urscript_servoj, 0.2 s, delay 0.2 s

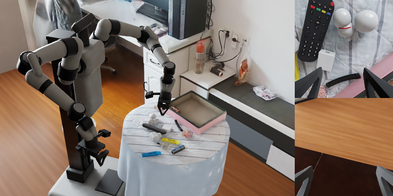R joints -75 102 -90 -109 3 8 -58, 247 -453 179, -1 0 -100, 98 -22 -1, 89. L joints -57 45 -68 -97 -33 -35 -66, 393 97 101, -6 -8 -99, -19 98 -7, 60. Camera 846 -1387 1249, -29 77 -56, 94 35 0
servoj([-1.3101, 1.7766, -1.5669, -1.9012, 0.0599, 0.1316, -1.0153]) # right
rq_move(2) # right
servoj([-0.9949, 0.7875, -1.1932, -1.6988, -0.5716, -0.6107, -1.1534]) # left
rq_move(84) # left

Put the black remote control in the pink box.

servoj([-0.9866, 0.6743, -1.2173, -1.7104, -0.7333, -0.7281, -1.1239]) # left
rq_move(86) # left
